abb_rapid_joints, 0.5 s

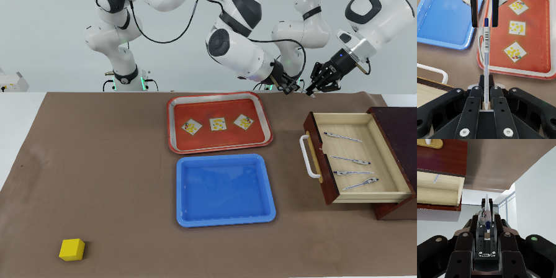R joints 33 23 20 -87 48 133 98, 410 271 291, -20 77 -60, -97 -26 0, 20. L joints -14 -39 18 -147 -30 115 92, 389 343 246, 16 -59 -79, -97 -25 -1, 9. Camera 1049 -38 875, -59 3 -81, 2 100 2
T_ROB_R: MoveAbsJ [32.6,22.5,20.0,-86.8,48.3,132.5,98.5], vmax, fine, tool0;
T_ROB_R: g_MoveTo 20.3;
T_ROB_L: MoveAbsJ [-13.9,-38.6,17.9,-147.3,-30.1,114.6,92.2], vmax, fine, tool0;
T_ROB_L: g_MoveTo 8.6;

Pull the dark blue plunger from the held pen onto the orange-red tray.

T_ROB_R: MoveAbsJ [32.5,21.8,19.9,-87.3,48.5,132.3,98.5], vmax, fine, tool0;
T_ROB_R: g_MoveTo 0.2;
T_ROB_L: MoveAbsJ [-13.8,-38.5,17.9,-147.3,-30.1,114.8,92.2], vmax, fine, tool0;
T_ROB_L: g_MoveTo 0.2;
